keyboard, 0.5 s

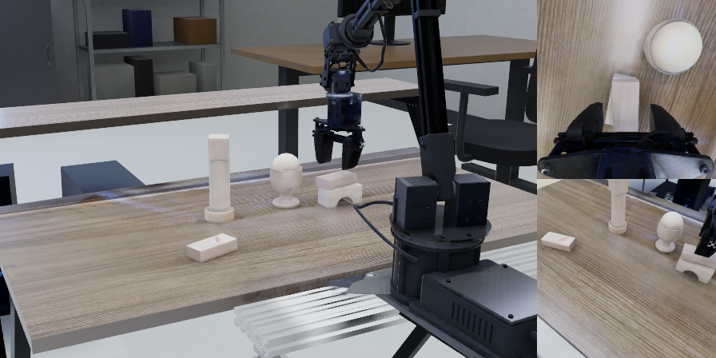R 103 274 1062, 0 100 0, -65 0 76, 46. Camera 345, 0 28 96, 100 0 0

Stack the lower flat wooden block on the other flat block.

> f22
